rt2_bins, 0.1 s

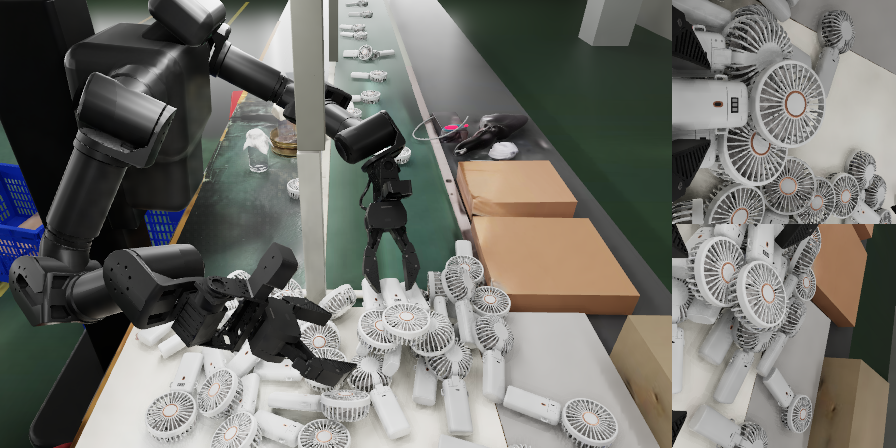R 376 -454 182, 76 30 -58, 36 -93 -1, 108. L 471 -255 132, 10 -71 -70, -99 -15 0, 56. Camera 369 -1012 804, -1 83 -56, 100 1 0

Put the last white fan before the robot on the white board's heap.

0 128 128 128 128 128 128 0 128 128 128 128 128 128 117
